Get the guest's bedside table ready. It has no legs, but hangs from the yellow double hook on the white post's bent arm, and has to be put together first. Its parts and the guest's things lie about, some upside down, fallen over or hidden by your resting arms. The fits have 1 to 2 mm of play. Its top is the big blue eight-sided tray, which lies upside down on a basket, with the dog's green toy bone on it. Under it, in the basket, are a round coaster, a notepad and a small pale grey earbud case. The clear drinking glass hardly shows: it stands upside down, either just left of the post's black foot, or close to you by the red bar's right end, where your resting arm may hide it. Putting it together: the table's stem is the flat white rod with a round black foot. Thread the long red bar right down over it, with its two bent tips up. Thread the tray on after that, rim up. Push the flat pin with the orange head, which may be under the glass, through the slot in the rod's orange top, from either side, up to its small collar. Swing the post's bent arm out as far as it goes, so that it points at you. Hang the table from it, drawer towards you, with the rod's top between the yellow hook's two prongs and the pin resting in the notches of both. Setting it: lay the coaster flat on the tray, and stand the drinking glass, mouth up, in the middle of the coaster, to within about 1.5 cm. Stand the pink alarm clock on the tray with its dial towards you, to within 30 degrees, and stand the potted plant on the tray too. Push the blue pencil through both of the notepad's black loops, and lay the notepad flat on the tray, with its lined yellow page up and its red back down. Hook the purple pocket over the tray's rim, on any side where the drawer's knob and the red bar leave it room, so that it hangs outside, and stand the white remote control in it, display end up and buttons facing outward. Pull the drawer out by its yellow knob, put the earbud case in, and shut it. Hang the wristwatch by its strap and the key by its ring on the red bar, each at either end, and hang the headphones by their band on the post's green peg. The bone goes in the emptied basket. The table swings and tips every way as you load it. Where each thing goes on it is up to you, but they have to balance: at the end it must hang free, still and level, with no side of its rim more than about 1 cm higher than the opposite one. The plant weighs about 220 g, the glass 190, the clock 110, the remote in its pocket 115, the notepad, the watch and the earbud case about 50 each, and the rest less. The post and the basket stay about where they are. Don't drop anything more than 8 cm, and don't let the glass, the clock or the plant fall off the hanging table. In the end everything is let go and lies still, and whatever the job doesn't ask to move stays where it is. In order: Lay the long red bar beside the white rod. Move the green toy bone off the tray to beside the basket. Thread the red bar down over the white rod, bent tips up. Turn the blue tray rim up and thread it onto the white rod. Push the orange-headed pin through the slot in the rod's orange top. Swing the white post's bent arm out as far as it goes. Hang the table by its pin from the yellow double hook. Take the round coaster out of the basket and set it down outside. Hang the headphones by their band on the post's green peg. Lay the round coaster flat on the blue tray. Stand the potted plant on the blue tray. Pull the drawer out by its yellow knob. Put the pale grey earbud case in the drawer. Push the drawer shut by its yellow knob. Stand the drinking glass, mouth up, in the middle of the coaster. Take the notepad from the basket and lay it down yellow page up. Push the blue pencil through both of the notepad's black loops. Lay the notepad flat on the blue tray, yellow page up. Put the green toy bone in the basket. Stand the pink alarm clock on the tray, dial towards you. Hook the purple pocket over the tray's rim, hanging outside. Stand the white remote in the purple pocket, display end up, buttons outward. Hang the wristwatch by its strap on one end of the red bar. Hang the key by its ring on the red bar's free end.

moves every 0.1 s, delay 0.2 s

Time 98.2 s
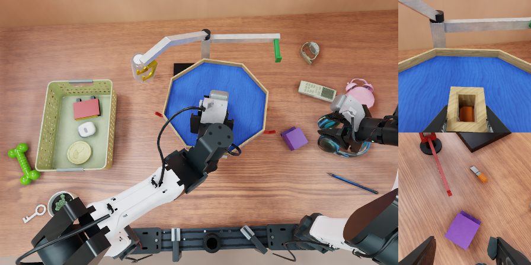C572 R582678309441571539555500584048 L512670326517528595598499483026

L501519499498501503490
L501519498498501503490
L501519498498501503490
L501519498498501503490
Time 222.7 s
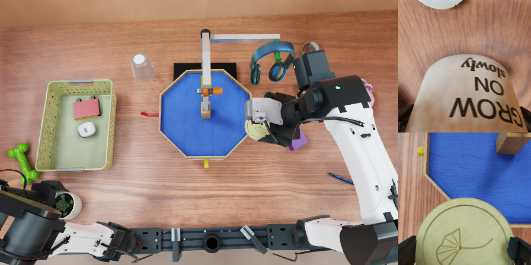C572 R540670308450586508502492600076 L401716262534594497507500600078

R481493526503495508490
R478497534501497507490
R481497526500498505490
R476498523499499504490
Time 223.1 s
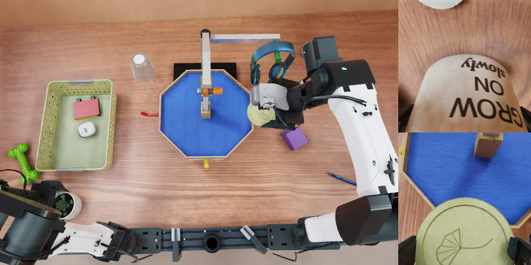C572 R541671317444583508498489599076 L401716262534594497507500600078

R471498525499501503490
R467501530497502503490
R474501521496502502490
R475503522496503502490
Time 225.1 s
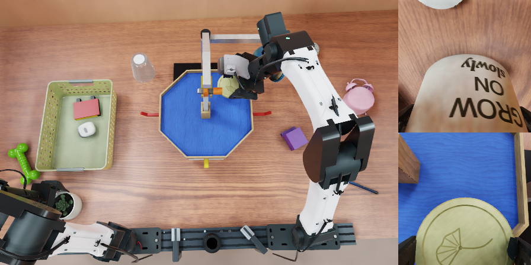C572 R524685342443582506500493600076 L401716262534594497507500600078

R494505494497501500490
R495503495497500500490
R498500497
hold
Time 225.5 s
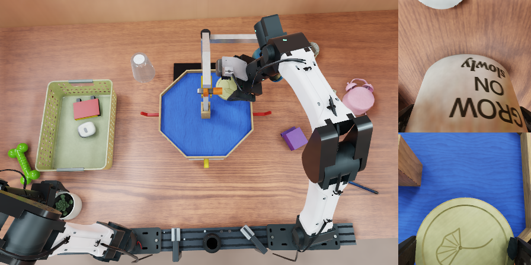C572 R522687341443582505501495600076 L401716262534594497507500600078

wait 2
R498504498
R496508497
R496511495
R497510496
R498507498
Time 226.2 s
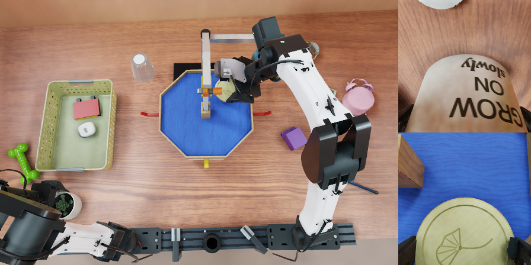C572 R521689340443582503500497600076 L401716262534594497507500600078

R498505499
R498504499
R498505499501500501490
R499503499
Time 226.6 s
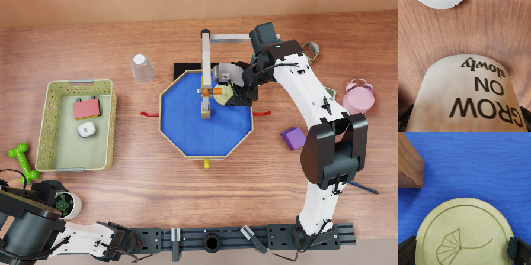C572 R521692339443582503500497600076 L401716262534594497507500600078

hold
R502499500
R502499501
R503498501
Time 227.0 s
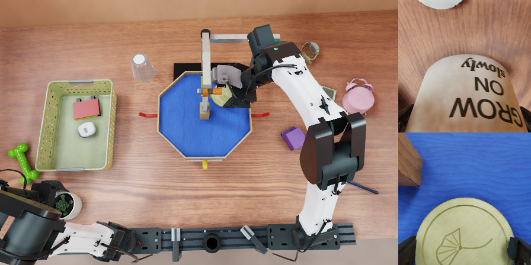C572 R520694339442582502500497600076 L401716262534594497507500600078

R503498501
R503498501
R502498500
R502498500
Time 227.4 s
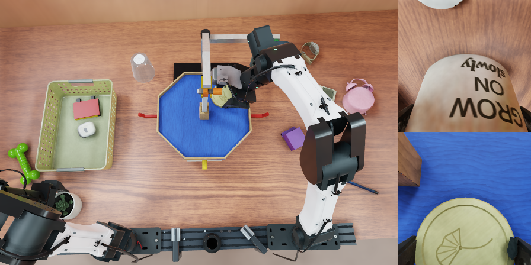C572 R519694339442581502500497600076 L401716262534594497507500600078

R501498501
R501498501
R501498501
R501498501
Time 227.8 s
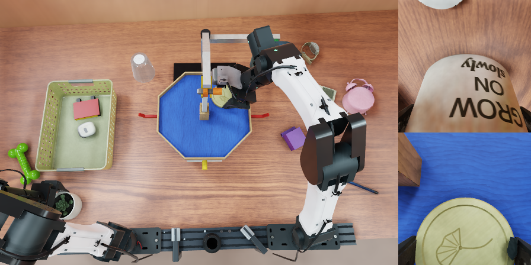C572 R519694339442581502500497600076 L401716262534594497507500600078

hold
hold
hold
R500499501500500500514
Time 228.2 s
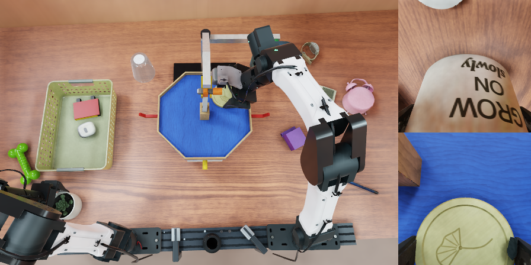C572 R520694339443582503500497600076 L401716262534594497507500600078

R500499501500500500511
R500499501500500500509
hold
hold
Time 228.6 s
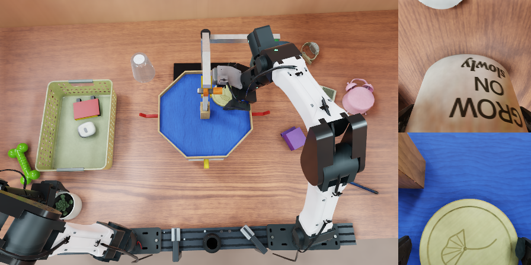C572 R520693339443582503500497600086 L401716262534594497507500600078

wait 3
R505491501 L500492500
R510482500 L500485500
R516469502 L501472501
R518459503503499502500 L499461502501500503490
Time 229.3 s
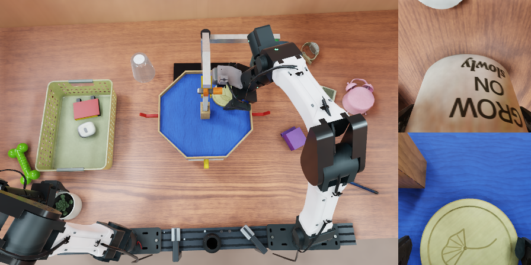C572 R521692338444583501501499600086 L402716261535593497507501600078

R514459504505498503500 L505459504503499506490
R509465503506498503500 L514461504503499507490
R506469501505497503500 L526465504502499505490
R503474500504497503500 L523475502502498503490
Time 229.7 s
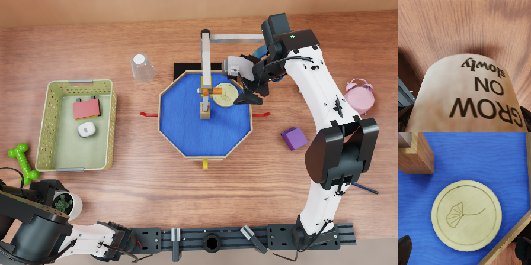C572 R527683339445583502503500600086 L405707261536593496508502600078

R500480502504498503500 L528479501501497501490
R498489501503498503500 L532479501501497500490
R497492499502498503500 L539475502
R497493499502498503500 L529479502502497501490
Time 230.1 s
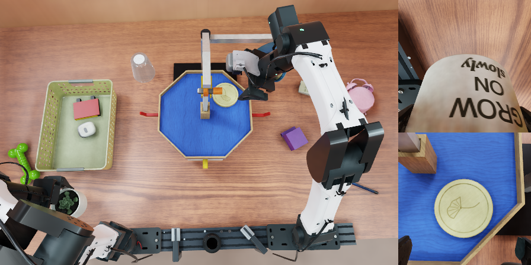C572 R529678339445583503502498600086 L413699262533594496508501600078

R497493499502498503500 L528481508501496500490
R497493499501499503500 L531481513501496500490
R497493499501499503500 L536478517501495499490
R498493499 L527481514502494500490
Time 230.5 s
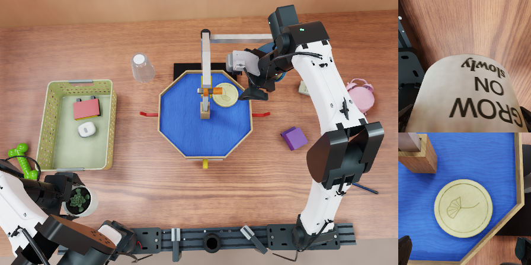C572 R529678339444583503501497600086 L424692264533594496510501600078

R498495499 L524481518502493500490
R499496500 L524479525502493501490
R499497500 L527475531503493501490
L520477526503492501490
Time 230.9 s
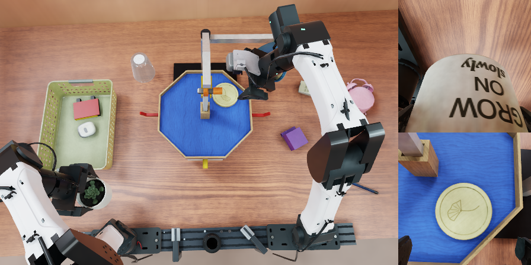C572 R528676339443582503500496600086 L434689269534594495510502600078

L520478526503491500490
L520478530503492500490
L523477536503492499490
L518481530502492499490
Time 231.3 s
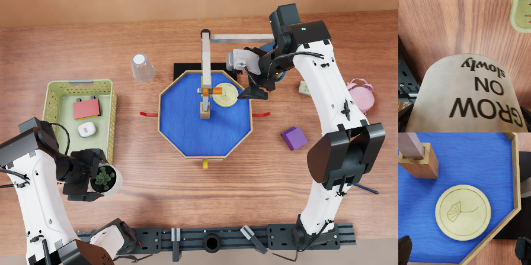C572 R528676339442582503500496600086 L441684278532595497507501600078

L517482531502492499490
L517481535503493499490
L520479541503494499490
L516482532503494499490
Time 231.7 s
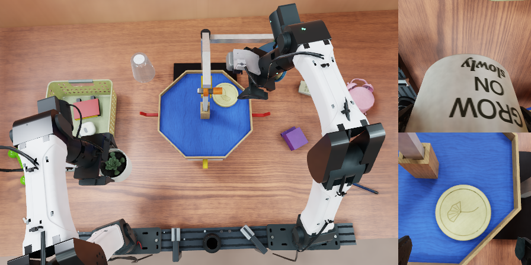C572 R528676339442582503500496600086 L448680287532595497504501600078

L516482532503494499490
L517481534503494499490
L521479540504494499490
L516482532503495499490
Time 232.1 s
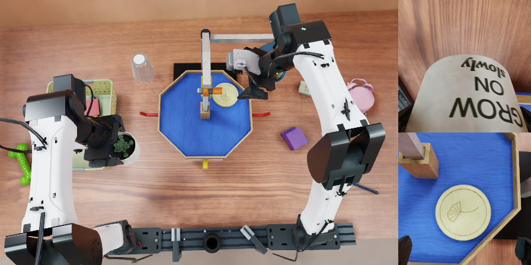C572 R528676339442582503500496600086 L453676297532595498502501600078

L517482532503495499490
L519482534503495499490
L523481538503495499490
L517484529503495499490
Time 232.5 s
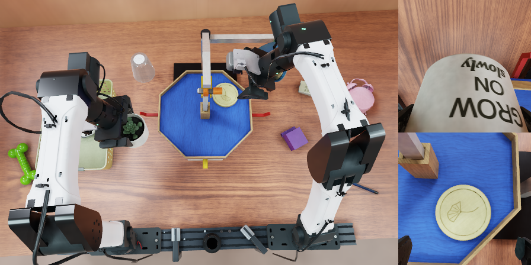C572 R528676339442582503500496600086 L460673308532595500499500600078

L518485528503495499490
L520485530502496499490
L525484535502496499490
L519488527502496499490
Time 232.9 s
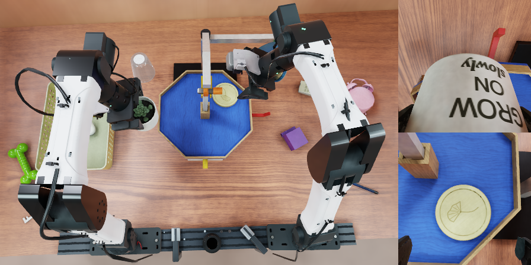C572 R528676339442582503500496600086 L466671318532595503497498600078

L520490525502496499490
L523490527502496499490
L529492531503496499490
L522494523502496500490
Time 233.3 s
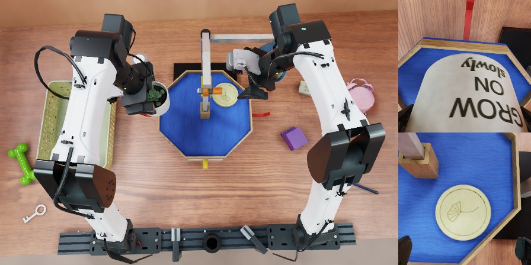C572 R528676339442582503500496600086 L473670327532595503495498600078

L522497521502496500490
L523498521502496500490
L525500521502497500490
L523501519502497500490
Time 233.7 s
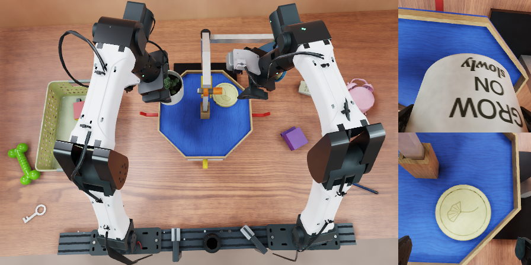C572 R528676339442582503500496600086 L483671336533594505493498600078

L513497512502497500490
L508498510502497500490
L505499509503497500490
L506501508503498500490
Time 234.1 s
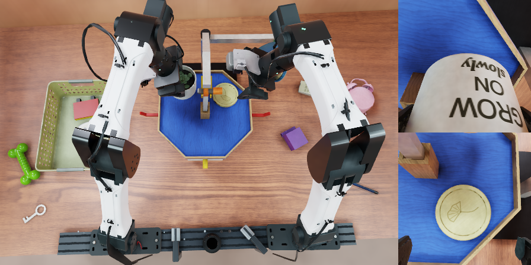C572 R528676339442582503500496600086 L490674340533594504492499600078

L506502508
L504505505
L503507505
L503507504
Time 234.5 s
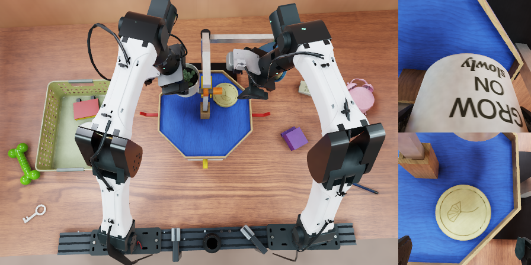C572 R528676339442582503500496600086 L492675342533594506491497600078

L504507504
L503506503
L501504502
L499502501
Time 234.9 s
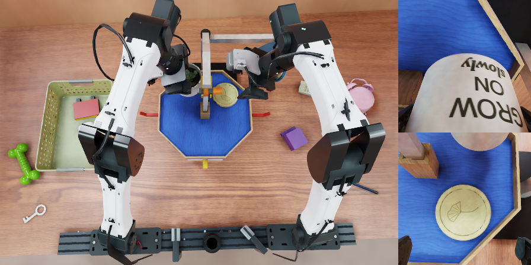C572 R528676339442582503500496600086 L494677343533594506491497600078

L498500501
L498500501
hold
hold
